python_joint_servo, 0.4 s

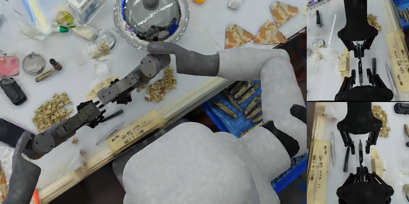R joints 33 33 -61 -102 1 35 46, 353 34 76, 11 62 -78, 99 4 17, 10. L joints -44 64 79 -105 -29 6 -32, 349 88 78, 15 -74 -66, -98 -4 -18, 29. Camera 107 29 1121, 15 -10 -98, -55 -83 0
right.servo_j([0.584, 0.585, -1.067, -1.776, 0.025, 0.610, 0.804])
right.gripper.move(0.010)
left.servo_j([-0.773, 1.113, 1.381, -1.839, -0.513, 0.099, -0.560])
left.gripper.move(0.029)

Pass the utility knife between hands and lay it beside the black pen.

right.gripper.move(0.000)
left.servo_j([-0.774, 1.103, 1.382, -1.829, -0.510, 0.095, -0.566])
left.gripper.move(0.000)
